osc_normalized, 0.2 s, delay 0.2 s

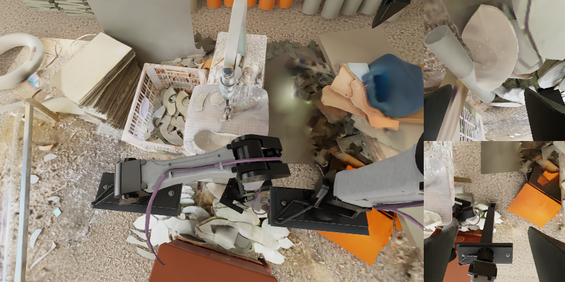R 272 -274 816, 46 2 -89, -2 -100 -3, 85. L 82 -2 139, -4 11 -99, -93 35 8, 85. Camera -75 0 1073, 38 9 -92, 9 -99 -5

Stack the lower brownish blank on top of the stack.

[0.000, 0.000, 0.000, 0.000, 0.000, 0.000, -0.98, 0.000, -0.003, -0.002, 0.000, 0.000, 0.000, -0.96]
